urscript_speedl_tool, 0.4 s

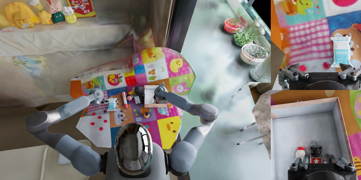R 180 1320 663, 5 96 27, 99 0 -17, 41. L -315 1196 578, -14 95 27, 99 13 5, 102. Camera 1348, -2 86 50, 100 2 0

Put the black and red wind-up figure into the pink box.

speedl(in_tool([0.008, -0.001, -0.043, 0.00, 0.00, 0.00]), a=5) # right
rq_move(152) # right
speedl(in_tool([0.000, 0.000, 0.000, 0.00, 0.00, 0.00]), a=5) # left
rq_move(0) # left
